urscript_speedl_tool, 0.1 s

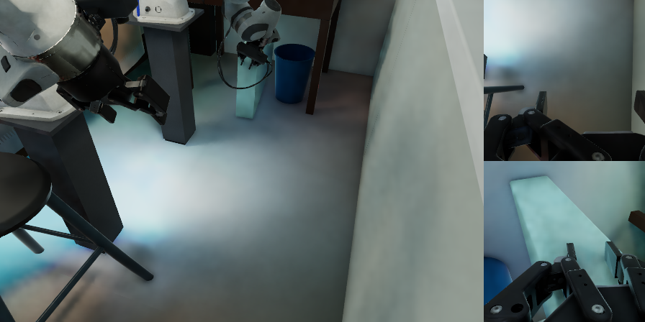R 29 712 1433, -26 88 39, -90 -37 24, 34. L -163 326 460, 23 87 43, 96 -14 -24, 87. Camera 1011, 1 67 74, 100 -1 0

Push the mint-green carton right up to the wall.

speedl(in_tool([-0.055, 0.004, 0.019, 0.00, 0.00, 0.00]), a=5) # right
rq_move(154) # right
speedl(in_tool([0.000, 0.000, 0.000, 0.00, 0.00, 0.00]), a=5) # left
rq_move(0) # left
